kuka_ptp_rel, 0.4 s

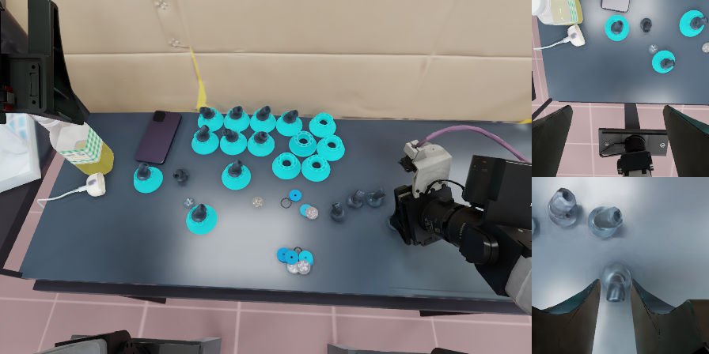R joints -8 70 27 -12 -19 -25, 263 -224 42, 58 25 -78, 39 -92 0, 28. L joints 12 85 110 -87 5 10, 272 279 323, 48 1 -88, 2 -100 0, 87. Camera 71 8 578, 45 4 -89, 4 -100 -2

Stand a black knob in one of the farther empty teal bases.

R: PTP_REL {A1 0.13, A2 1.13, A3 0.14, A4 0.14, A5 0.33, A6 -0.22}
R: GRIP(27.8)
